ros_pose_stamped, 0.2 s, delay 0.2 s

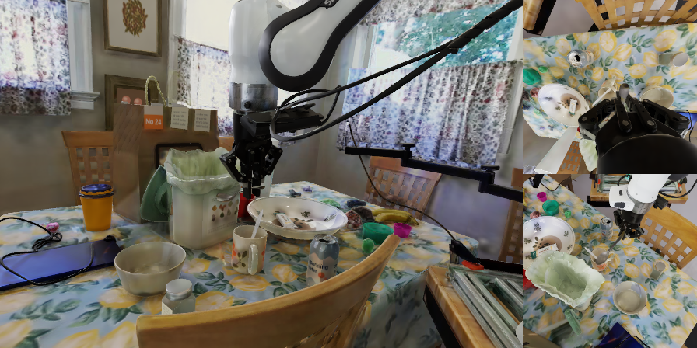R 526 -137 232, -2 -18 -98, 71 69 -14, 17. Camera 414 460 408, 15 -96 -22, -98 -18 8
pose: {position: {x: 0.5260, y: -0.1374, z: 0.2321}, orientation: {x: 0.385, y: 0.919, z: -0.086, w: 0.025}}
gripper: {position: 0.0171}

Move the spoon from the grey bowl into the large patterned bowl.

pose: {position: {x: 0.4450, y: -0.2452, z: 0.2301}, orientation: {x: 0.442, y: 0.886, z: -0.122, w: 0.067}}
gripper: {position: 0.0002}
